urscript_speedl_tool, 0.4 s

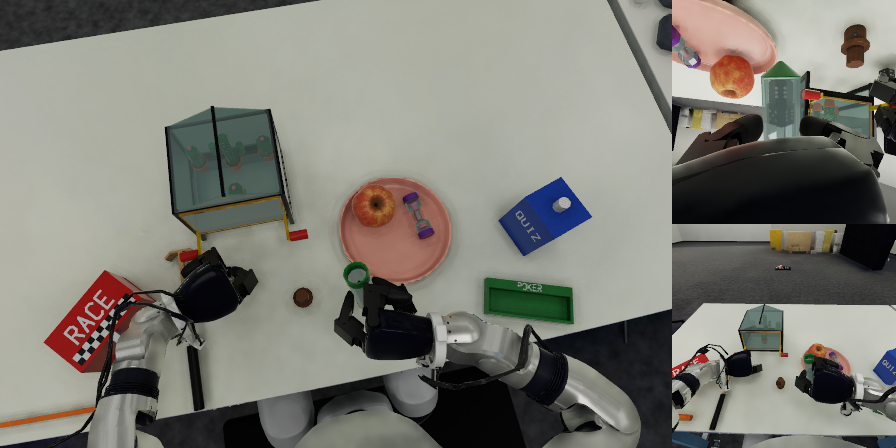R 35 623 95, -34 53 78, -89 7 -44, 33, tips -20 63 131, -21 101 125, -47 35 52. L -195 730 147, -6 80 59, 99 -1 10, 18, tips 20 73 130, 16 93 128, 49 36 55. Camera 755, 0 95 30, 100 0 0

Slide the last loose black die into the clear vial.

speedl(in_tool([0.000, 0.000, 0.000, 0.00, 0.00, 0.00]), a=5) # right
rq_move(255) # right
set_thumb([0.000, 0.000, 0.000]) # right
set_index([0.000, 0.000, 0.000]) # right
set_middle([0.000, 0.000, 0.000]) # right
speedl(in_tool([0.053, 0.053, -0.092, -0.05, -0.10, -0.03]), a=5) # left
rq_move(255) # left
set_thumb([0.000, 0.000, 0.000]) # left
set_index([0.000, 0.000, 0.000]) # left
set_middle([0.000, 0.000, 0.000]) # left
